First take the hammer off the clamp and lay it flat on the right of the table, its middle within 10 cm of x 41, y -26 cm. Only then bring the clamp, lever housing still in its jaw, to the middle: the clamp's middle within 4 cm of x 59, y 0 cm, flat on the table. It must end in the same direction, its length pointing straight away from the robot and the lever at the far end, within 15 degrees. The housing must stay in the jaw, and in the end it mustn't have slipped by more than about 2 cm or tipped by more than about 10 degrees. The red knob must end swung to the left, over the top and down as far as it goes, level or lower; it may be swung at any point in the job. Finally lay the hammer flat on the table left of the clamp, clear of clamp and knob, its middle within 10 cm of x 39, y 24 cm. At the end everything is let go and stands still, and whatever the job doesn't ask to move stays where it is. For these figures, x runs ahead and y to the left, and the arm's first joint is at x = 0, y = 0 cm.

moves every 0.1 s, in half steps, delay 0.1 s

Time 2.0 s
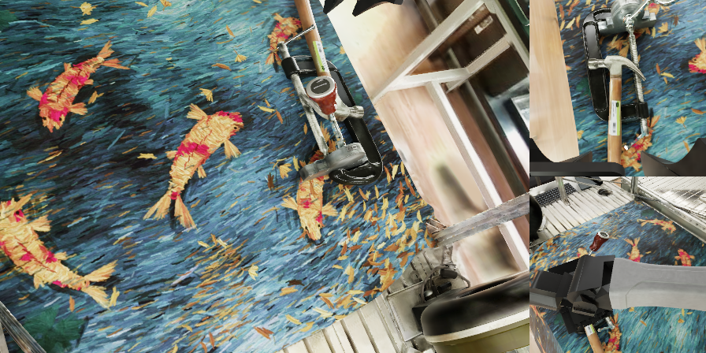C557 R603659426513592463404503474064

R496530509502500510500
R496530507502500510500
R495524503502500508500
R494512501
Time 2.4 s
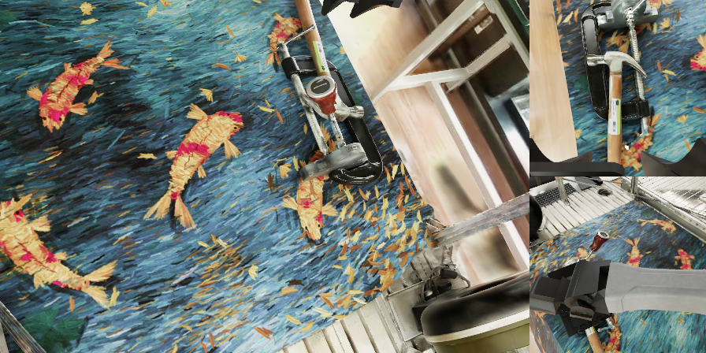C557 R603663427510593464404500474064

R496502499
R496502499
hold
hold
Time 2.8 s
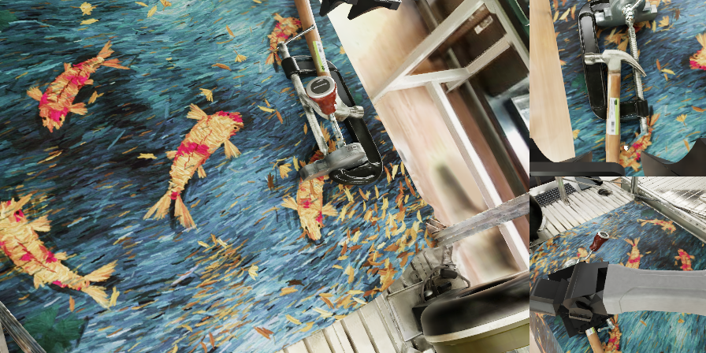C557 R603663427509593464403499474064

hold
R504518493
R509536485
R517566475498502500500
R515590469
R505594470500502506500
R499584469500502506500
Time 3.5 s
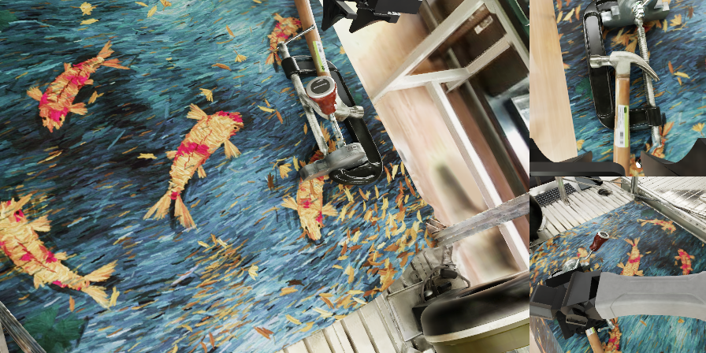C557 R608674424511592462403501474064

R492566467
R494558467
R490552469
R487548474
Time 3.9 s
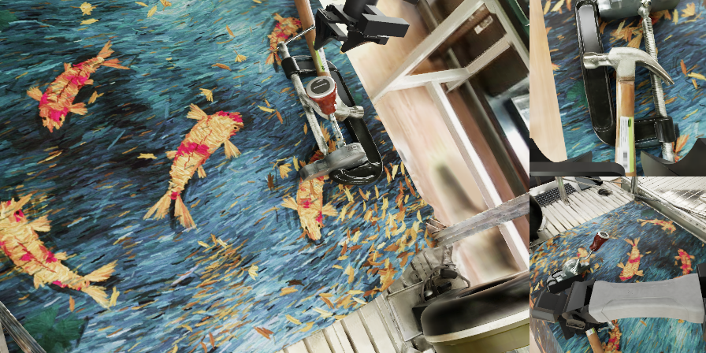C557 R609682421511592461403501475064

R485536481
R486522485
R488514486
R491512488
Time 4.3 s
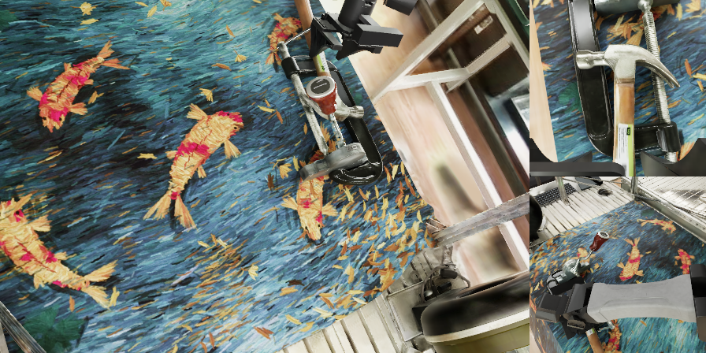C557 R608685420510592462403500475064

R491512488500500502478
R491512488500500502478
R489510490501500504492
R497506497502500500508
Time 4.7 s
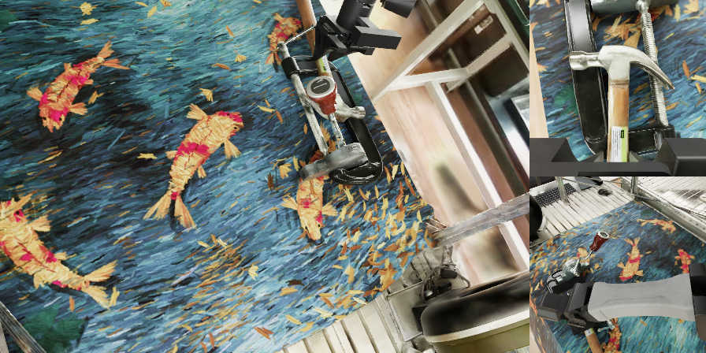C557 R607687418509592461403499475044

hold
hold
hold
hold
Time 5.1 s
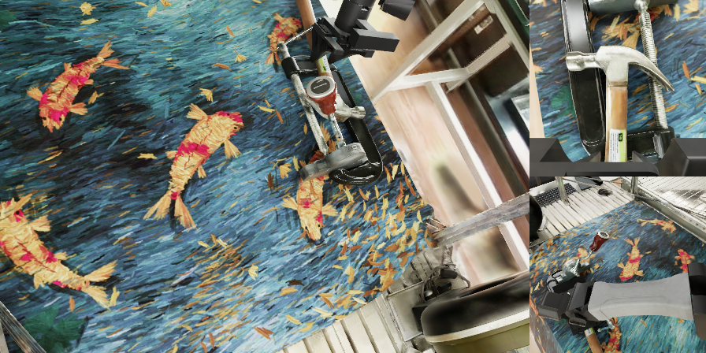C557 R607687418509592461403499475041

R502498501502500500460
R502498500502500500460
R500498500500500500473
R500498500500500500474
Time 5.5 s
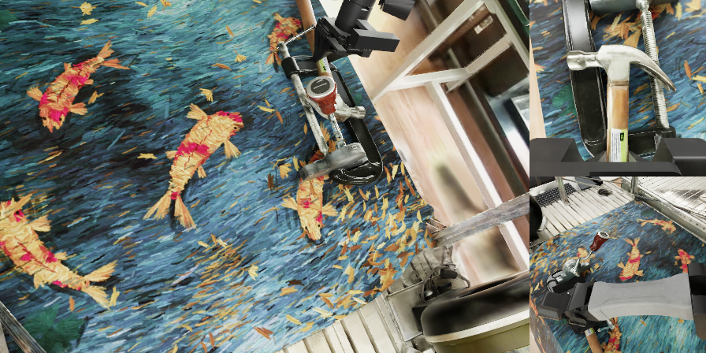C557 R607687419510592462403500475027

R500498500500500500474
R500498500500500500474
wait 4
R511476495
R521456493
R530418495
R536384495496500491490
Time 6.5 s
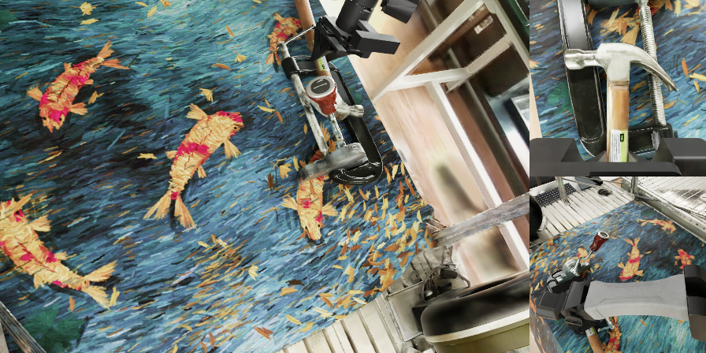C557 R606687420502594466404493475027

R530360505492500483490
R528350512485500475490
R518366514484500475490
R513368517486502477490
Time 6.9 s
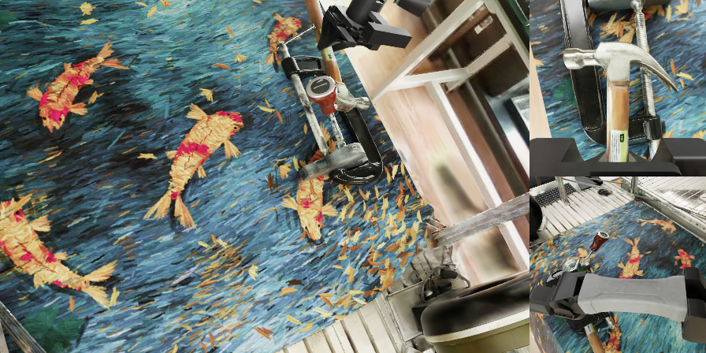C557 R604679421498595469404489474027

R521368511483500473490
R530370505482500469490
R531372499482500467490
R530372497482500467490
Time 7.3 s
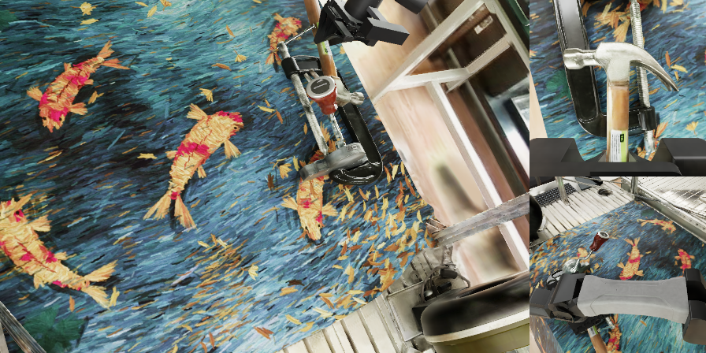C557 R603679423496595470404488475027

R528374497482500469490
R526378498480500470490
R526386496483500471490
R521404495484500477490
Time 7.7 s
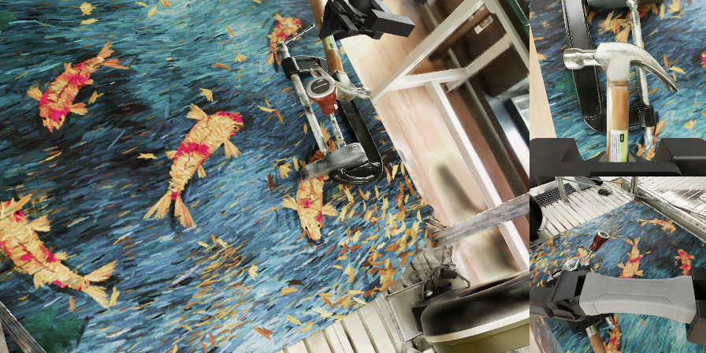C557 R605671424502594467404493474027

R515434492489502482490
R502468493494502493490
R497496497
R498510499
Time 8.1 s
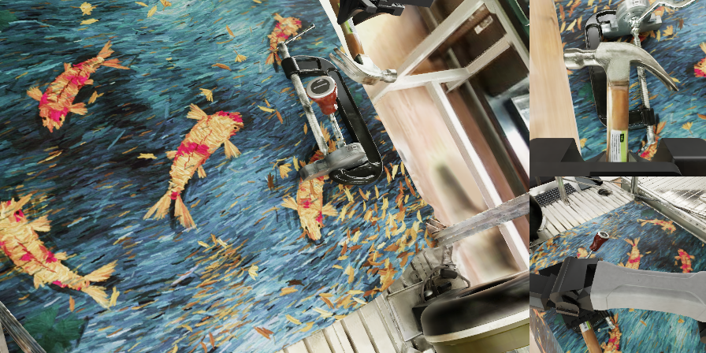C557 R608661423510592462403500475027

R498512500
R498512500
R498512500
R498512499
R498510500
R498510500
R498510500
R500510500
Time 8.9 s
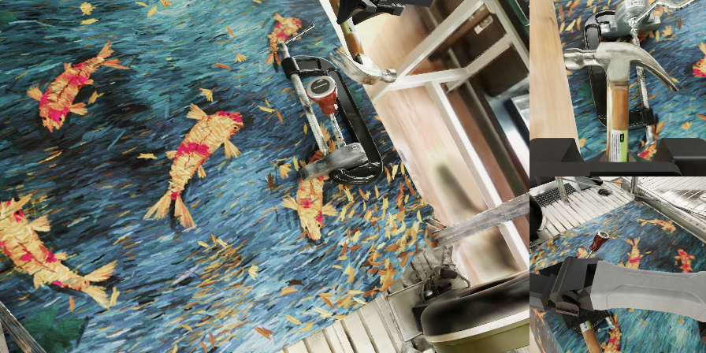C557 R607662423509592462403499475027

R500510498
R474508494
R449506492
R394498487
R354472475
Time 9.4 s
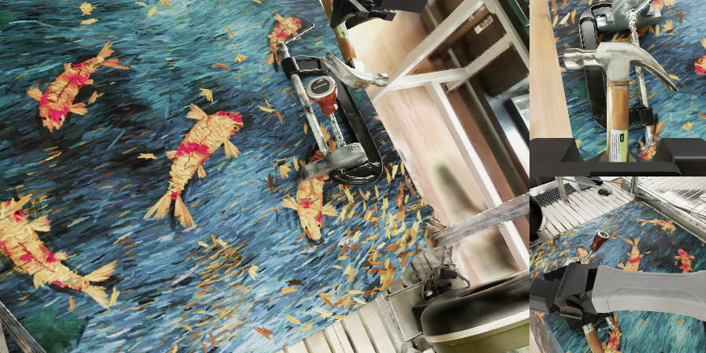C557 R602668424506593464403496475027

R334450455497498495490
R333448443494496491490
R341470432497494495490
R345496433500490500490
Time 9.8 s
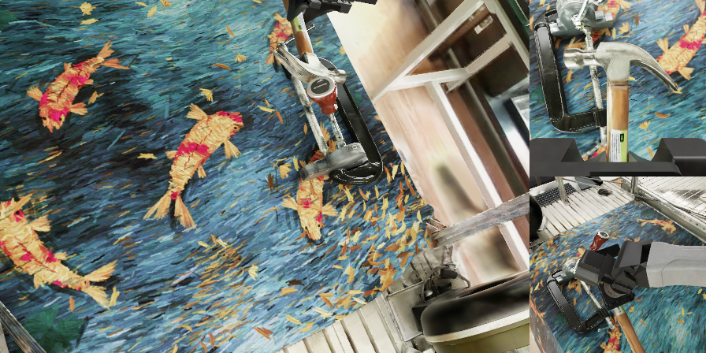C557 R575661413508592461402500480027

R351516432503488503490
R354522433505486503490
R356518433504484501490
R361512431502482500490
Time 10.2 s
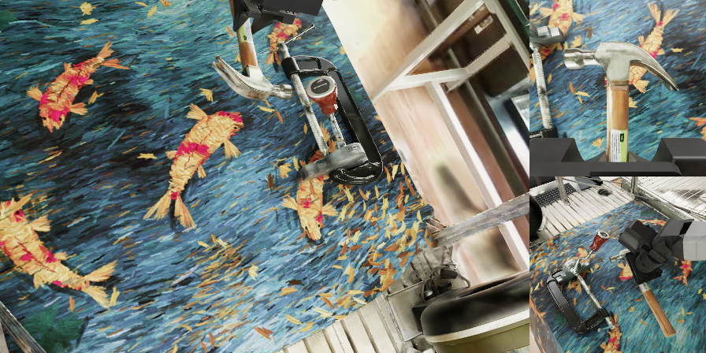C557 R549665399505592462402499483027

R363510431501480498490
R368512432501480498490
R369518429501480496490
R374528426501480498490
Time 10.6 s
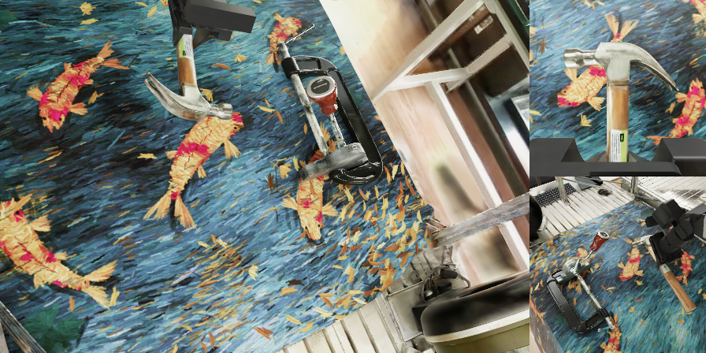C557 R524666385505592461401499484027

R383544420503480497490
R389558410505480497490
R406558402500480494490
R415554399496480493490
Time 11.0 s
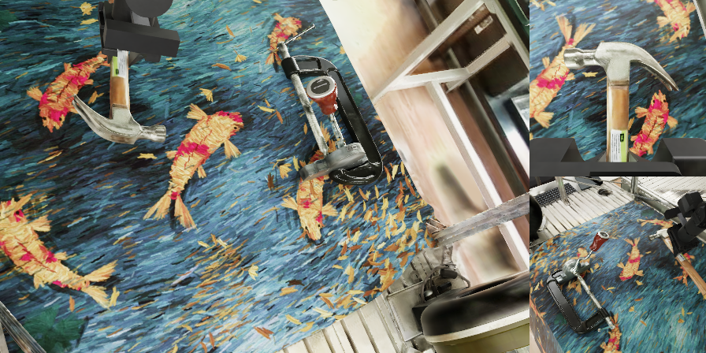C557 R502675372504594465401498483027

R439548414494480493490
R458548430494482493490
R481550455496484493490
R496554468496486493490
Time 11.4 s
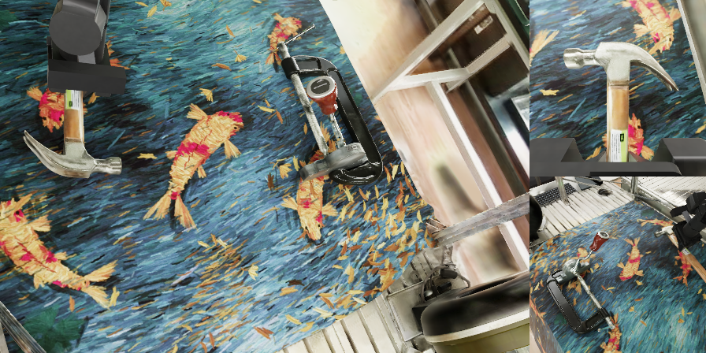C557 R491683362505593464402498479027

R503552479498490492490
R505552488498492492490
R506540499500494492490
R506534507502494493490
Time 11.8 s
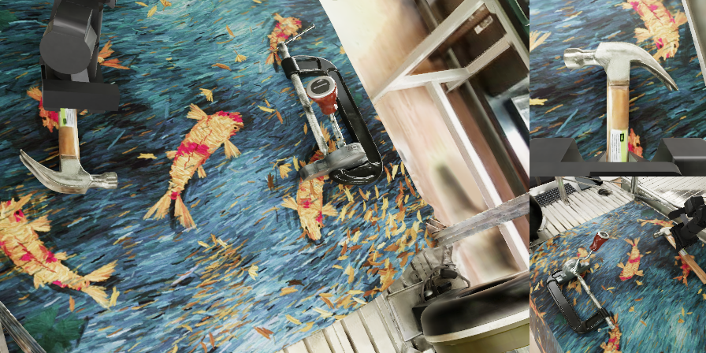C557 R491687358507592461403497477027

R505530513506494492490
R505530513506494492490
R505530513506494492490
R505530513507494494490
R503528512505496495490
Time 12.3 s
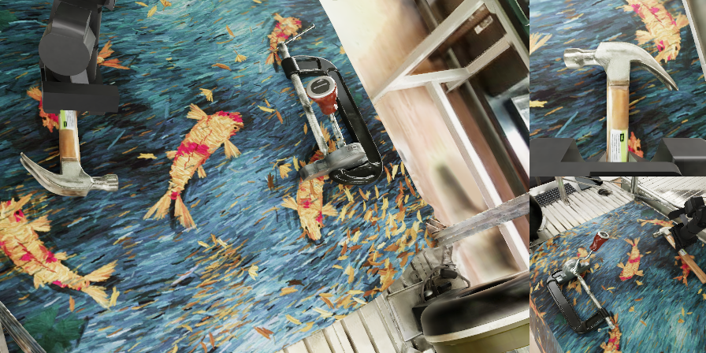C557 R491689358508592462403499476027

R502520510505496497490
R503510505
R502504501
hold
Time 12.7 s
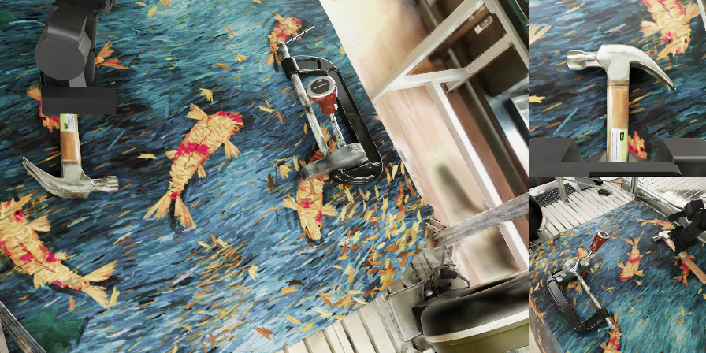C557 R491691359510592463403501475027

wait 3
R500502502500500500538
R500502502500500500538
R500502502500500500535
R500502502502502500513
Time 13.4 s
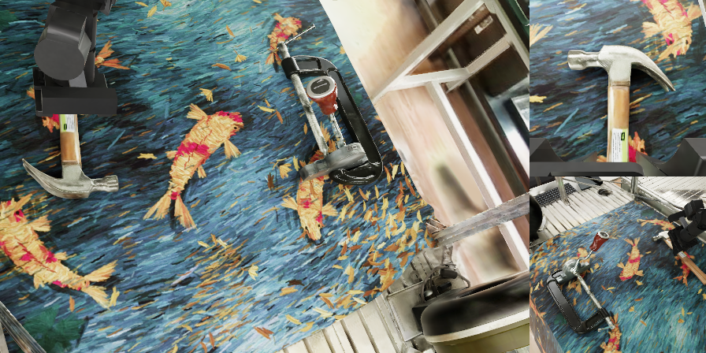C557 R491691359511592463403501474067

hold
hold
hold
hold
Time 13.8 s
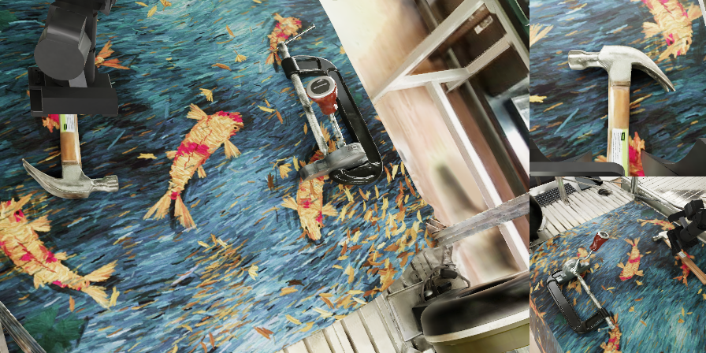C557 R491691359511592463403501474064

hold
R500478506
R500452508
R516406515496500501500
R532360511485500499500
R576364516473498499500
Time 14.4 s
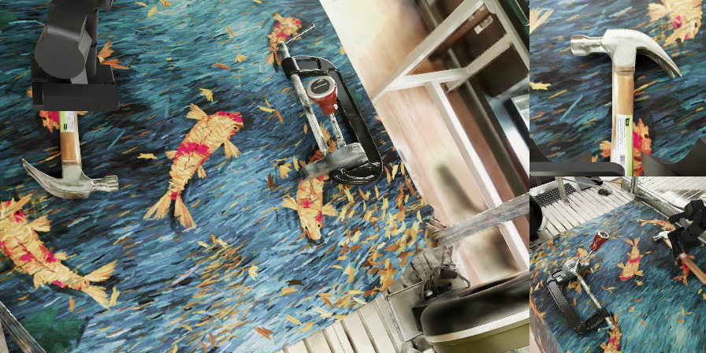C557 R492686366512595472403504475064

R622386517462496497500
R655436544468494496500
R658482572482496494500
R647502577488502495500
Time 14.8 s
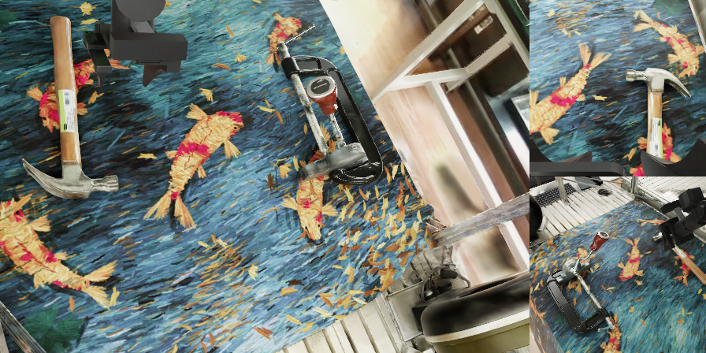C557 R517671368518586453406501467064

R639496571484504496500
R637484563480506495500
R637478563478506493500
R633482562478508493500
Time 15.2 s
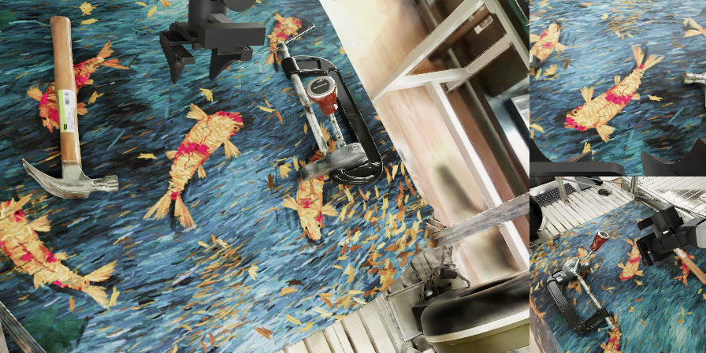C557 R543672379523582447408501462064

R631486562478508495500
R628490559478508495500
R629494555480510495500
R627506547485512498500
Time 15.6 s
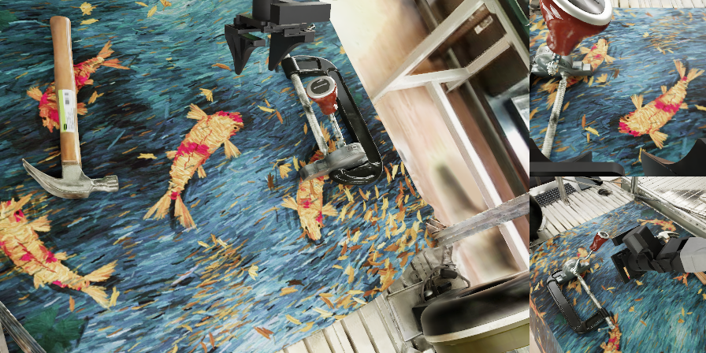C557 R569669390529574439409501458064

R632514535487512499500
R623508521487512497500
R609504514491512496500
R574502508493512498500
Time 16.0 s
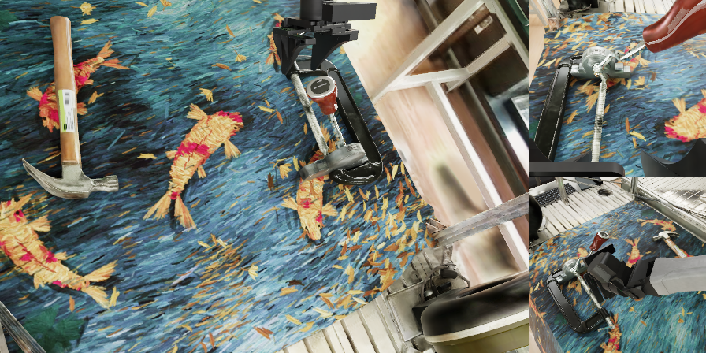C557 R591673396529572436409499458064

R554502503496510499500
R527500500496508499500
R514498499496506499500
R506498499496506501500
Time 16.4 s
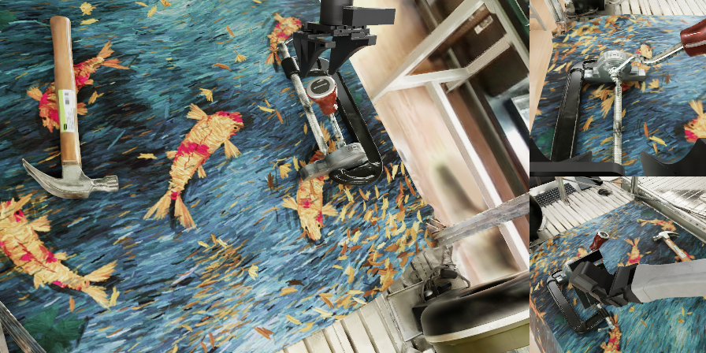C557 R597674397527571435408499461064

R506498499
R506498500
R507500502
R505500503
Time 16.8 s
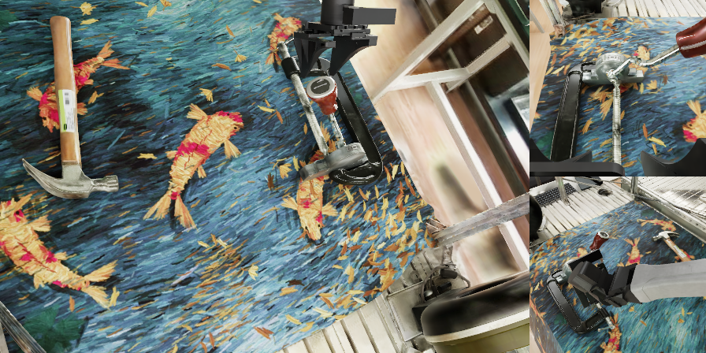C557 R597673396526570434407499463064

hold
hold
hold
hold
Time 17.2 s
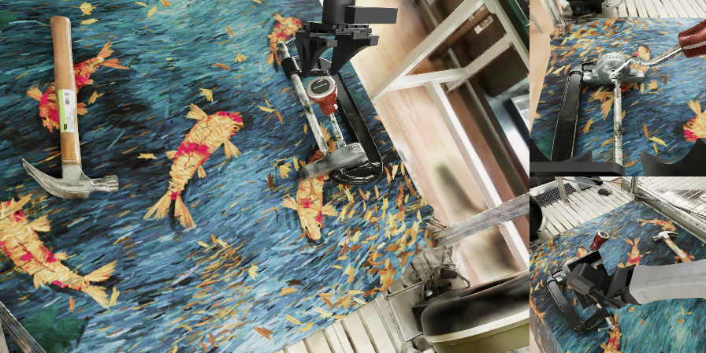C557 R598673396525570433407498463064

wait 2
R505514486
R512526472500496500500
R517546451
R519558436500494500500
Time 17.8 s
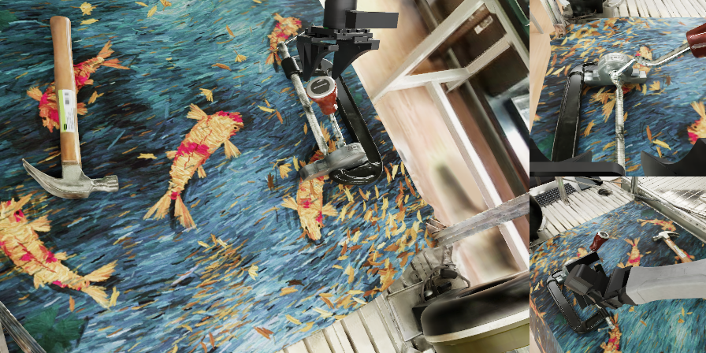C557 R601677394526570433407498462064

R514556431
R507548438502494501500
R512538450502494500500
R517532452501494498500
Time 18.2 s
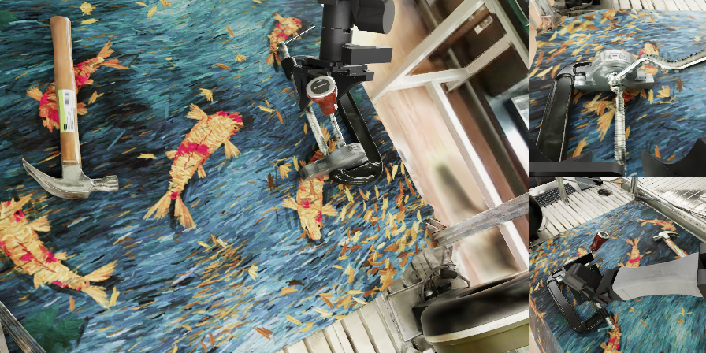C557 R603687385525570434407498462064

R515528459500494498500
R507526463
R500516473
R499506480
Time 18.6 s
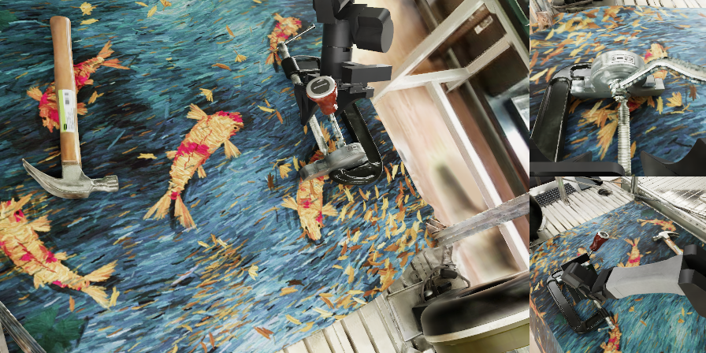C557 R605691381526570434408498461064

R498498484
R498496484
R497498486501498498478
R497498486501498498478
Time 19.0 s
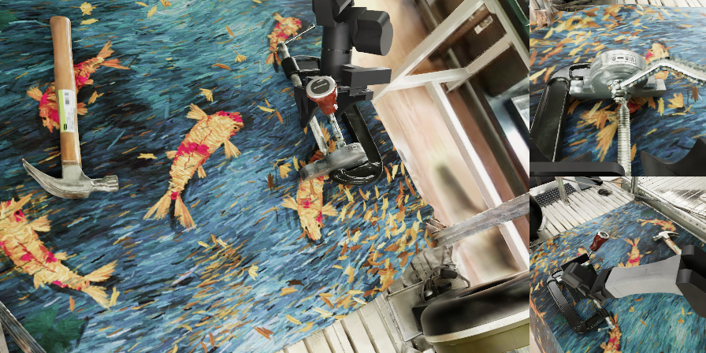C557 R605691381527570434408498461050

R497500488500498498492
R498500492500498498508
hold
R497506505
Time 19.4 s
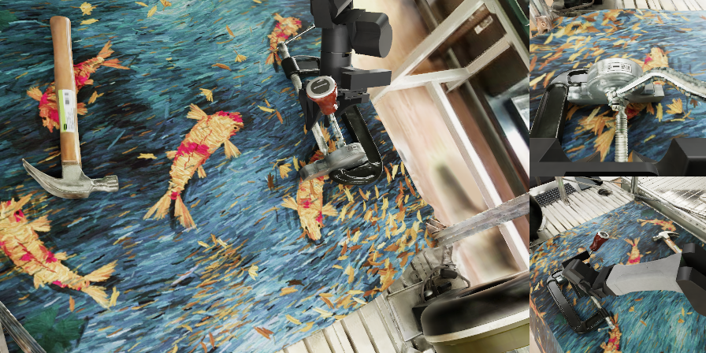C557 R605691379528570434408499460041

R497506505
R497504503
R495504503500500502460
R495504503500500502460
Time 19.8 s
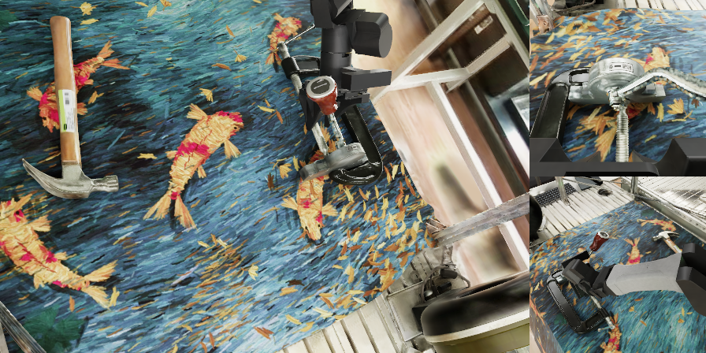C557 R605691379528570434408499460026

R497506503500500502474
R504504509502498500486
R504504507502498500486
R501504506502500500486
R501504506
R501504506
R501504504
R499504502
R501504504
R501504504
R500502502
R500502502
R500502502
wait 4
